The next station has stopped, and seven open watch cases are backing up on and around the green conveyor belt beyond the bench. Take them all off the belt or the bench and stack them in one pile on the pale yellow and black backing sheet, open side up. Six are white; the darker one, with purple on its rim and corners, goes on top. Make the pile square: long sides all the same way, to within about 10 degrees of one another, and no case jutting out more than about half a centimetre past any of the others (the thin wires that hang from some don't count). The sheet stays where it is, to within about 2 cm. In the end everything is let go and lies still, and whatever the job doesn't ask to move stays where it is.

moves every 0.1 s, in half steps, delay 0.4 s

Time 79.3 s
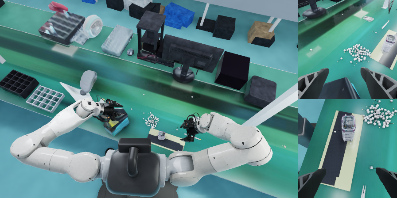C560 R558773340453588505510500599082e592652291 L463756374572565526533500406051e369698296

hold
hold
hold
hold
hold
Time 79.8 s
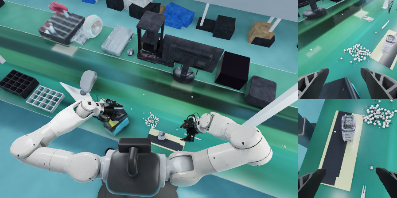C560 R558773340453588505511500599082e592652291 L463756374572565526533500406051e369698296

hold
hold
hold
hold
hold
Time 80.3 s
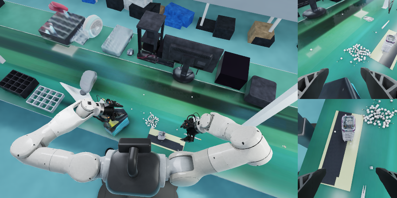C560 R558773340453588505511500599082e592652291 L463756374572565526533500406051e369698296

done
